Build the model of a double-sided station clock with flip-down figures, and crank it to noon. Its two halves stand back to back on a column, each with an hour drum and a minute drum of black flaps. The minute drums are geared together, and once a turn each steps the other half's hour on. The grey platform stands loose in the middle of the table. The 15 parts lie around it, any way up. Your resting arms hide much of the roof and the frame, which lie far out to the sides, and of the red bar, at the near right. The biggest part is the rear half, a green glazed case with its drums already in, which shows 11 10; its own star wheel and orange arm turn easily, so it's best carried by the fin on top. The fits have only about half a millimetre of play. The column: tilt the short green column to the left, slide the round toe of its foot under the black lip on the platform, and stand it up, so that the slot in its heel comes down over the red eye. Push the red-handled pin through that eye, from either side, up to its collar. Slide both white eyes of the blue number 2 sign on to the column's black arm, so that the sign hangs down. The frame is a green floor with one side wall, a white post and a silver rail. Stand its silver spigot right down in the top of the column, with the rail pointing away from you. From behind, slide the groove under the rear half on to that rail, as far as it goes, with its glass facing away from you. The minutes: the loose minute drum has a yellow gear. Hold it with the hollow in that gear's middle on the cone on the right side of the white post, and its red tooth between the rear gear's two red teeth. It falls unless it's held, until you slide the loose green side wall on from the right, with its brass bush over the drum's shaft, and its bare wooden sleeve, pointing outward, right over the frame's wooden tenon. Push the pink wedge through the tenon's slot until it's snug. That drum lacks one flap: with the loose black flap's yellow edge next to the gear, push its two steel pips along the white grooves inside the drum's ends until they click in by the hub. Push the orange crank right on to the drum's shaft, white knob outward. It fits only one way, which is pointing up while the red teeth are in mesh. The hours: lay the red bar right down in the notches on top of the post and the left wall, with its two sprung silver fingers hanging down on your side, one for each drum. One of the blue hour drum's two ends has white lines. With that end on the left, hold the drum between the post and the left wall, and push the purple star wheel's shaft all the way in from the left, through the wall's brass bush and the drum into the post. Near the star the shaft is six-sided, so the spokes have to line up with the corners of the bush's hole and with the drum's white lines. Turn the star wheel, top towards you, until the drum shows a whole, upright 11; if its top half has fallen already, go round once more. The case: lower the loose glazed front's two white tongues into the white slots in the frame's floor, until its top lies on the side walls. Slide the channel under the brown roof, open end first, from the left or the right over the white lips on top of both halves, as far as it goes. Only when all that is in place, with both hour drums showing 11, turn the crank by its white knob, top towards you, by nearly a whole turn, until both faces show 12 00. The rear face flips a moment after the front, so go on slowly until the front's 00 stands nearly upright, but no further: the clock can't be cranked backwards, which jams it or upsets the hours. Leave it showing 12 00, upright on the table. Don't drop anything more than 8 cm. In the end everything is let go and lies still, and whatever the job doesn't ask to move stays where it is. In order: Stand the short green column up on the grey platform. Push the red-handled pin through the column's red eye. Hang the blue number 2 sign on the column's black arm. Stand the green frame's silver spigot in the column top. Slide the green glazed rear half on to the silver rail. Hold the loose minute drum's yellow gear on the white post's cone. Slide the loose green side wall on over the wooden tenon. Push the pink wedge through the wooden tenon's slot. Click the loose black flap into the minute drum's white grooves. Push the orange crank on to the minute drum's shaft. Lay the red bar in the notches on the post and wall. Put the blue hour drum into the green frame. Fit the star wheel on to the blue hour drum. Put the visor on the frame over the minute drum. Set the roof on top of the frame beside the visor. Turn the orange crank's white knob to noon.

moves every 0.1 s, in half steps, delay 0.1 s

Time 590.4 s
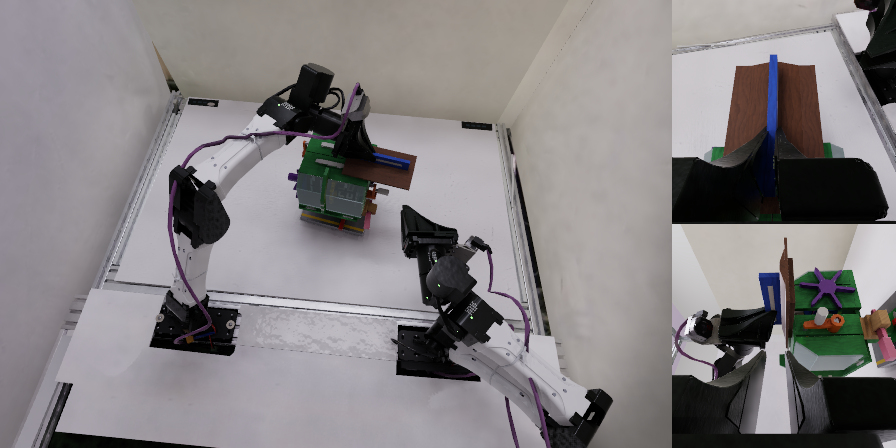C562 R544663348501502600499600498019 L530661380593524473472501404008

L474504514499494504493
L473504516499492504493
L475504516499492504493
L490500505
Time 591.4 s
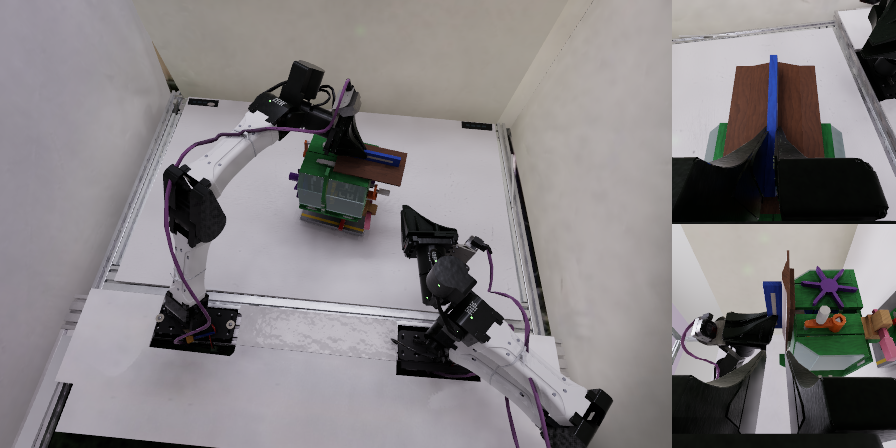C562 R544663348501502600499600498019 L525661382593525475475498403008

L507500498
L506500500
L506500500
L504500499
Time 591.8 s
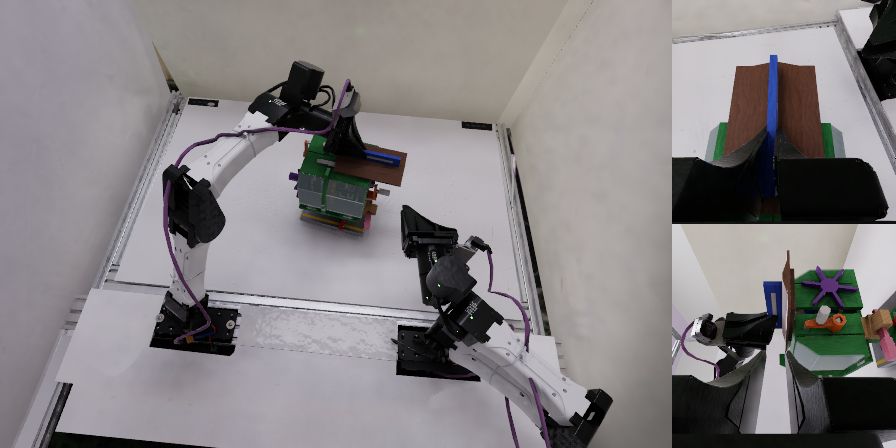C562 R544663348501502600499600498019 L525661382593526475475499403008

L504500499
L504500499
hold
hold
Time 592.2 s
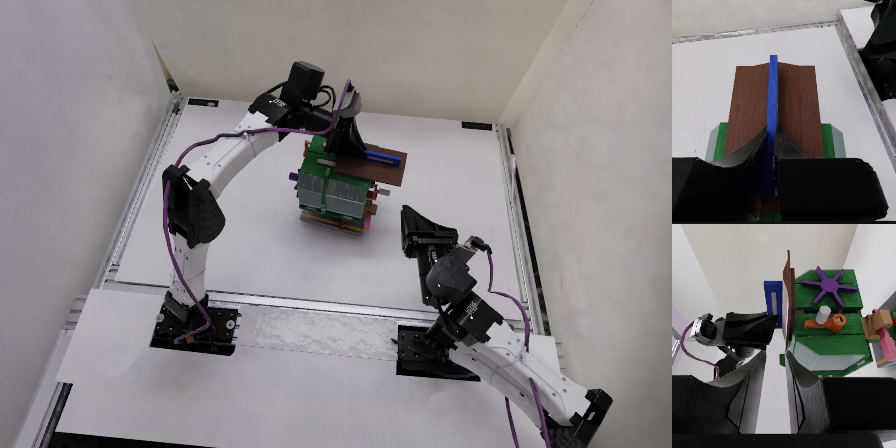C562 R544663348501502600499600498019 L525661382594526476475499403008

hold
L497500501
L490500503
L489500502
L483500505
L478498507
L476498506
L471498509
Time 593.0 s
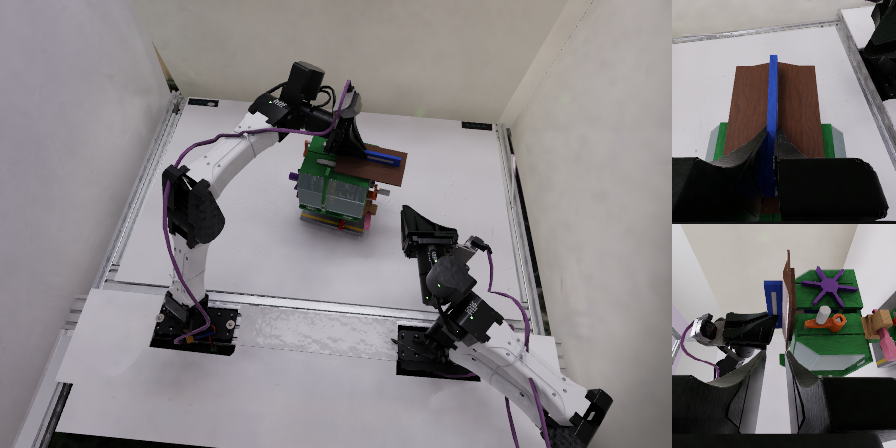C562 R544663348501502600499600498019 L525661382594526476475500403008

L467498509
L467498509496500499493
L464498511
L464498512497498497493
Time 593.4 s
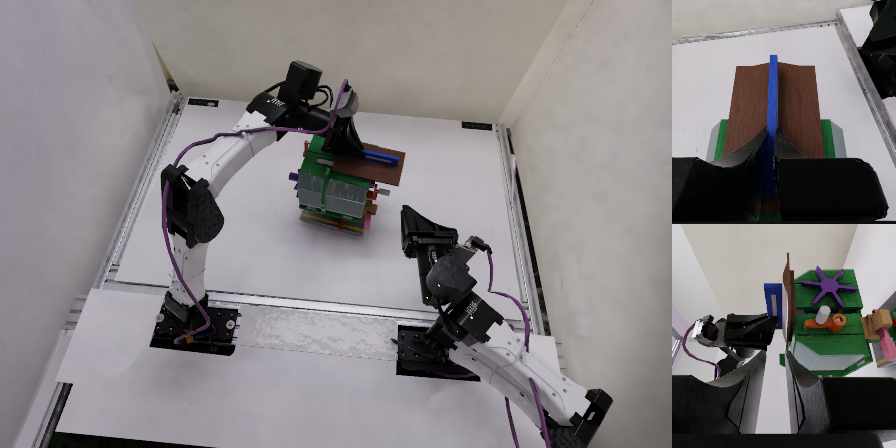C562 R544663348501502600499600498019 L523661383594525476475500403008

L466498511
L466498511
L466496513497500501493
L470496513
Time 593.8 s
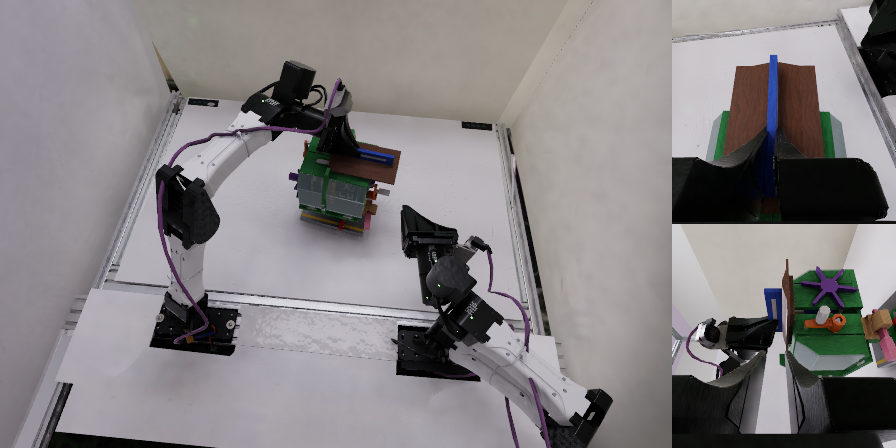C562 R544663348501502600499600498019 L521661383594525476476500403008

L466496511
L469498514
L474500514
L471500515
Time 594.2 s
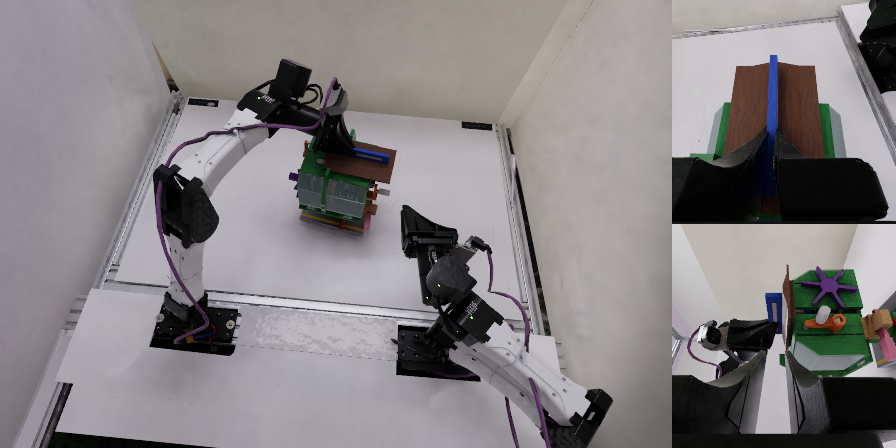C562 R544663348501502600499600498019 L518661384594526477476500403008

L470500517
L473502516495500496493
L472502518
L472504518495502496493
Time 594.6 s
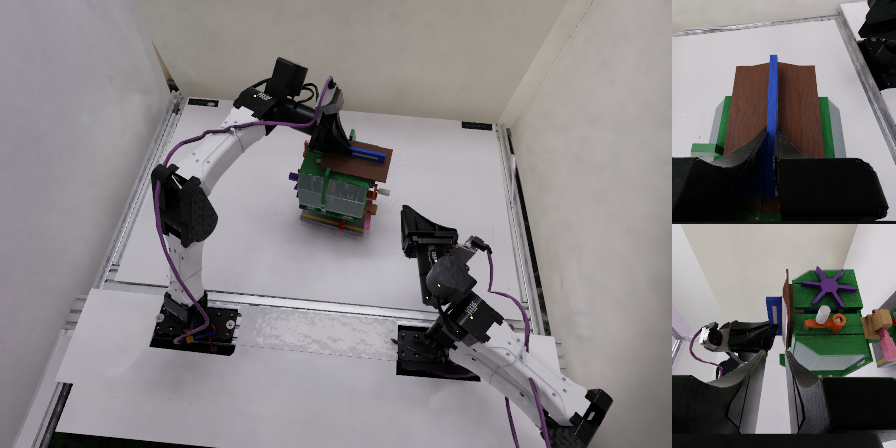C562 R544663348501502600499600498019 L516661385594526476476500403008

L472502518
L470502519
L469504521
L472504520
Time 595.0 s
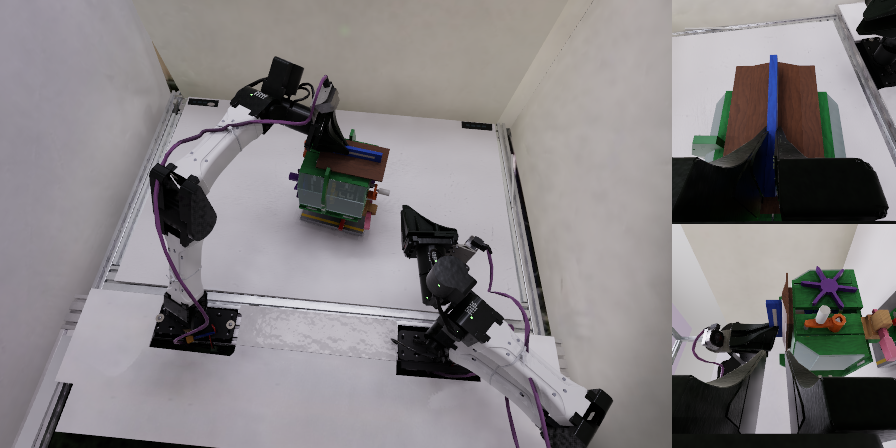C562 R544663348501502600499600498019 L514661385594525476475499403008

L474504520
L473506522498502495493
L475506523
L474508525
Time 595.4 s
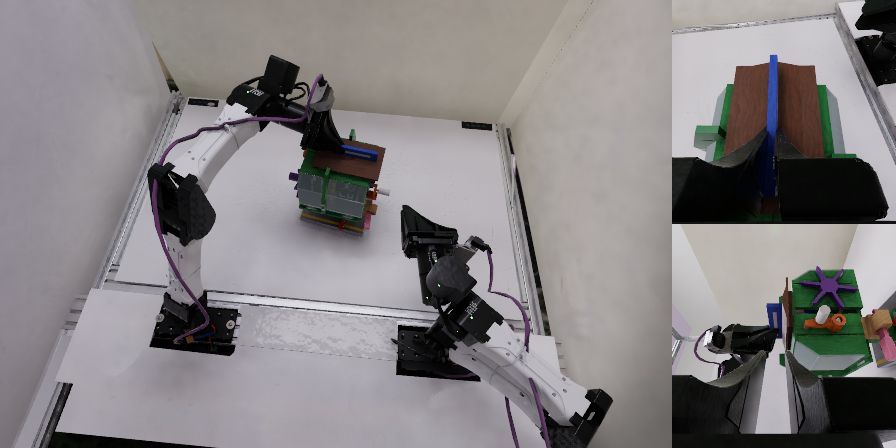C562 R544663348501502600499600498019 L512661386594525476475499403008

L474510525
L476510525
L473510527
L471512528
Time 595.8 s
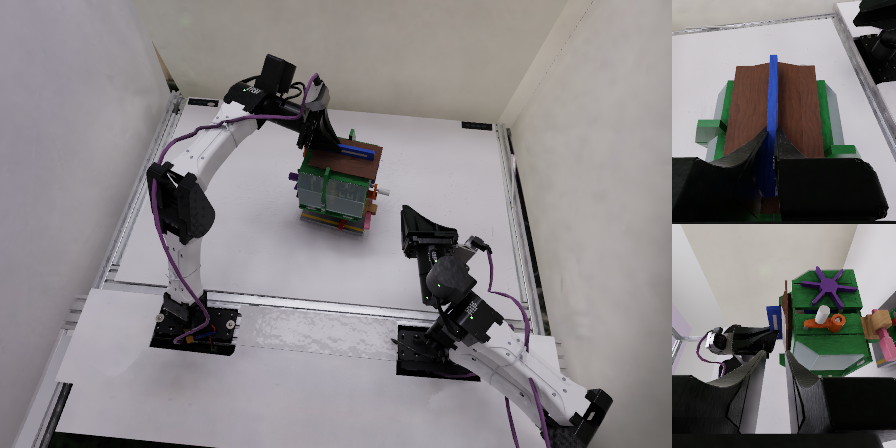C562 R544663348501502600499600498019 L510661387594524475474499403008

L473512528498500499493
L476512525
L480512525
L483512524
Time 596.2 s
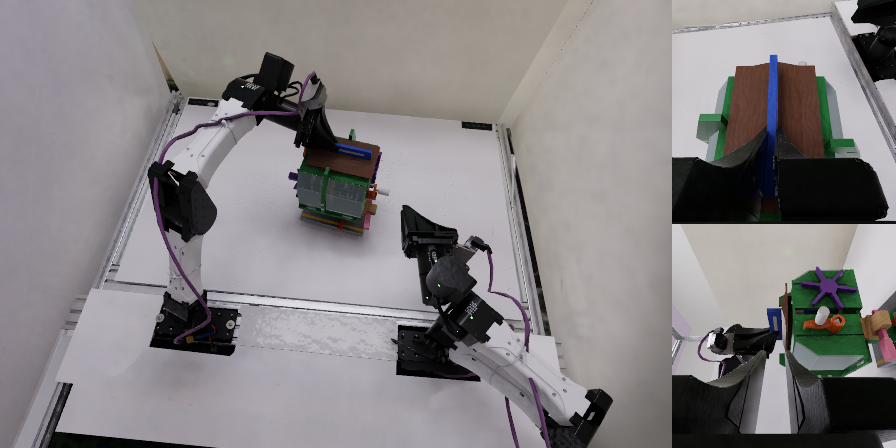C562 R544663348501502600499600498019 L508661387593524474474499404008

L483512524
L485512524
L487512523
L491512520
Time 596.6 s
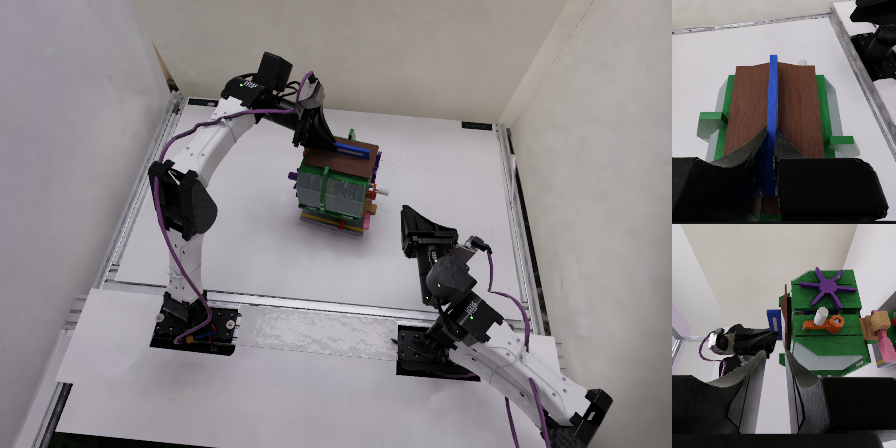C562 R544663348501502600499600498019 L507661388594523473473498404008

L495512515
L495512513503496503493
L495512513503496503493
L497512514503494503493
L495512513503494503493
L491510512503496503493
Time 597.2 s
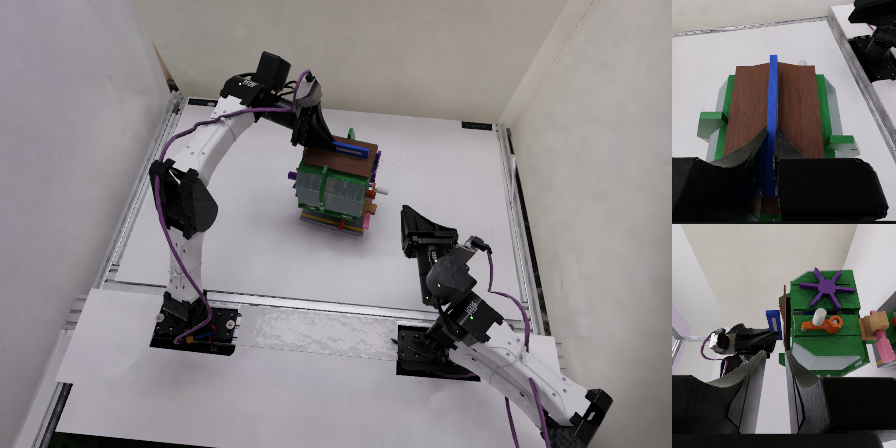C562 R544663348501502600499600498019 L507661388594521472472498404008

L490508511
L488508510503496503493
L487508512503496503493
L487508512503496503493
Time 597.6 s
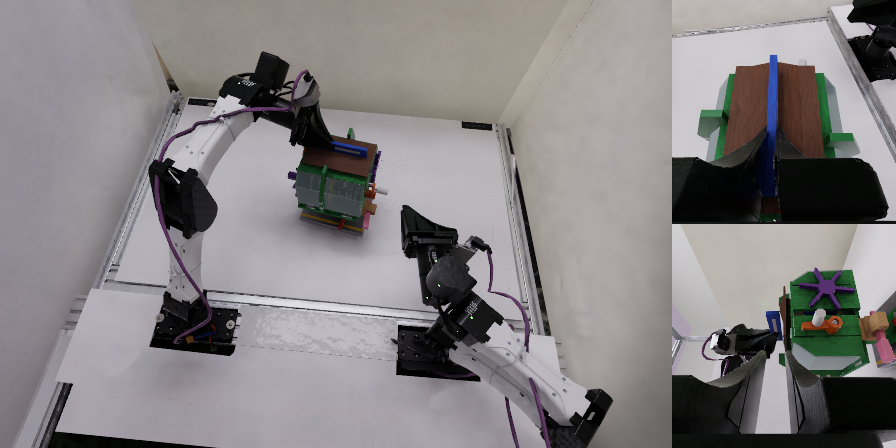C562 R544663348501502600499600498019 L506661388594521472472498404008

L486508514502496505493
L486508514502496505493
L484508514502496505493
L483508513503496503493
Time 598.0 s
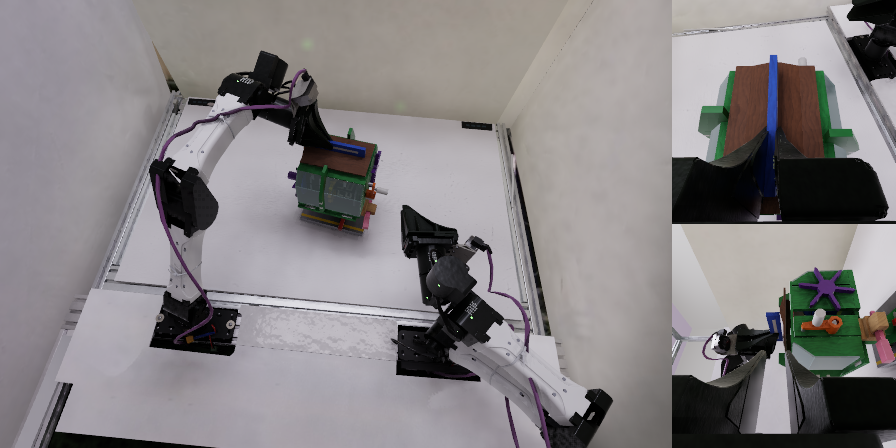C562 R544663348501502600499600498019 L505661389594521472472498404008

L485508512503494503493
L487508512503494503493
L489508513502494505493
L489508513502494505493
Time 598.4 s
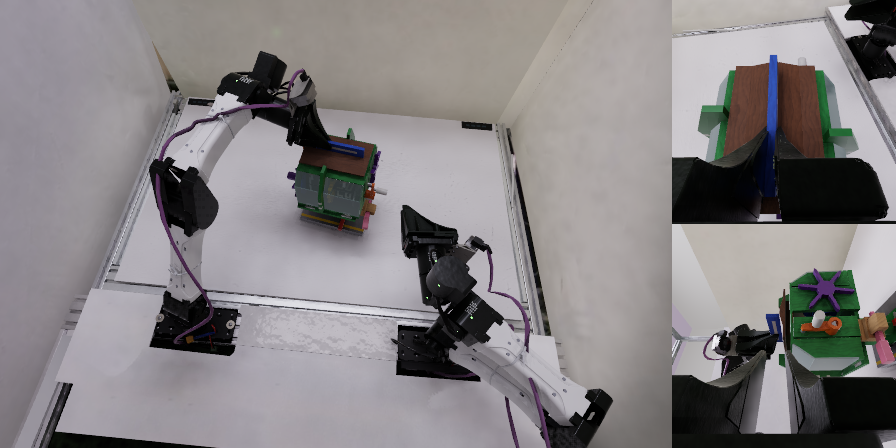C562 R544663348501502600499600498019 L504661389594520471471498404008

L491508514502494505493
L491508514502494505493
L491508514502494505493
L491508514502494505493
R498502506505492487518 L493510514502494505493
R497504509509484474518 L495512515503496503493
R493506512512476460513 L495512515503496503493
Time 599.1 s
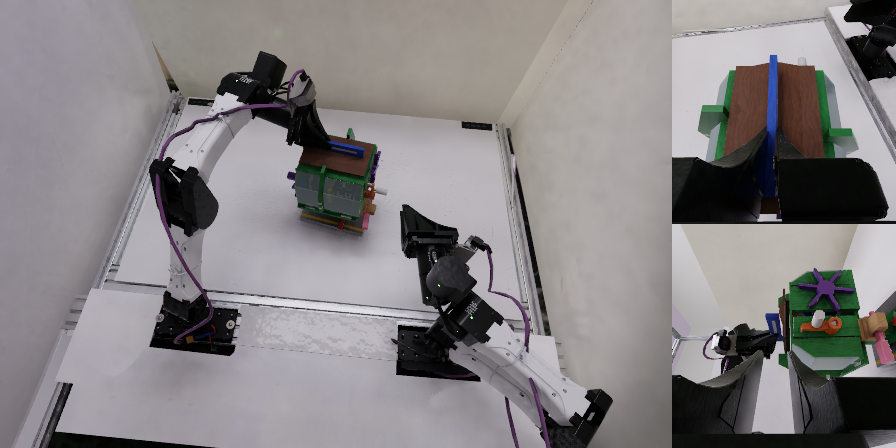C562 R544663349500501600500600499030 L504661389594520471471498404008

R485504512517468453500 L495512515503496503493
R472500507518460449500 L495512515503496503493
R464498504522456446500 L495512513503494503493
R461498503522454446500 L495512513503494503517
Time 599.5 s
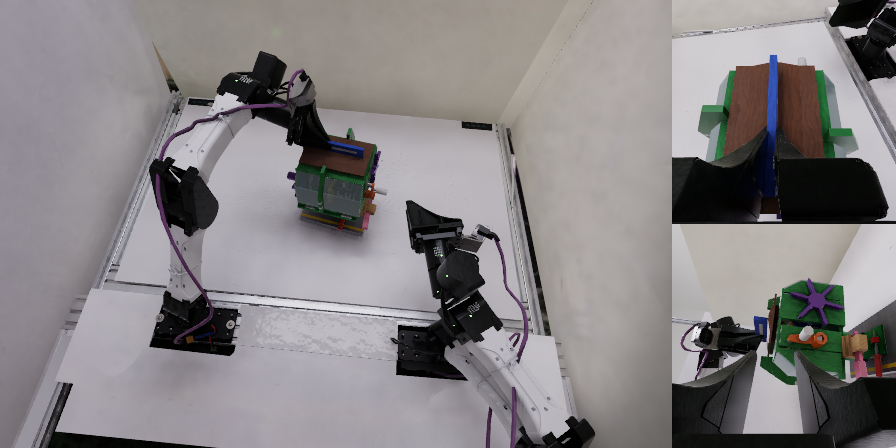C562 R547665352493498600519598503037 L504661389594520471471498404008

R458500504522452444500 L495512515503494503517
R460502505520454444500 L495512513502494505515
R463502504522454444500
R463496502524454445500 L491496501501496503500
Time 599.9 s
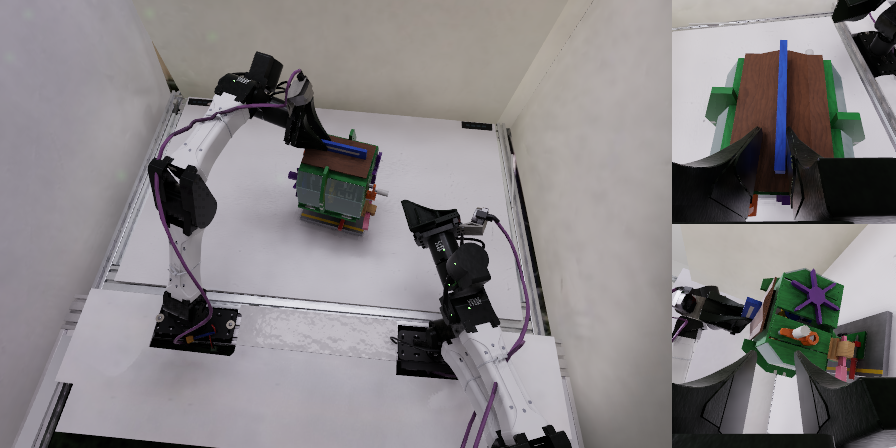C562 R545667354477497597540591512037 L502663391594522474474498403024

R468488501529454444500 L476492506502492501500
R470480500530456445500 L461486509502490501500
R472470501534456446500 L446482515501486503500
R474458501539456446500 L455482512503488503500
